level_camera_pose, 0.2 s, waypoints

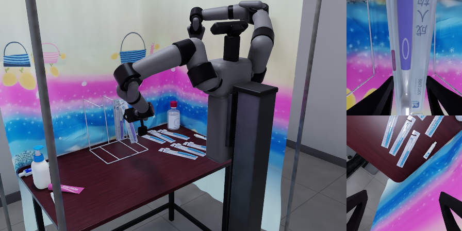R 109 339 1669, -3 100 2, 14 -2 99, 89. L -222 565 1537, -60 41 69, -76 0 -65, 39. Camera 811, 0 34 94, 100 0 0
R527585667497600502514498599089 L444641634440541569424500435039

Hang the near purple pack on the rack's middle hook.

L444642635440540570424500435034
